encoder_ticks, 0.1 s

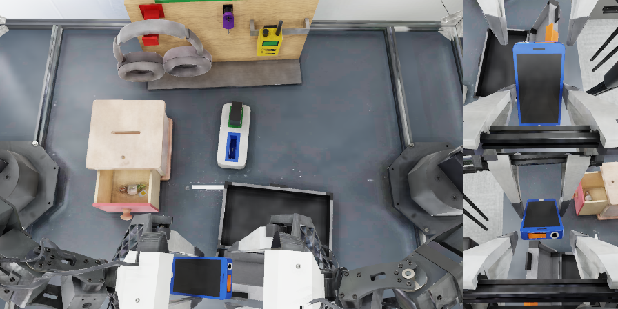R joints 32 -3 6 -39 49 54, -179 -16 313, 4 78 -63, 100 -5 0, 61. L joints -32 -6 13 36 45 -48, -178 41 276, -3 -74 -67, -100 4 0, 52. Camera -163 -9 792, 30 -1 -96, 0 -100 1
2418,2016,2113,1600,2601,2659,61,1680,1980,2197,2453,2557,1502,52

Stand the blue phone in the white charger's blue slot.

2425,2010,2116,1601,2603,2656,62,1676,1980,2197,2454,2560,1495,36
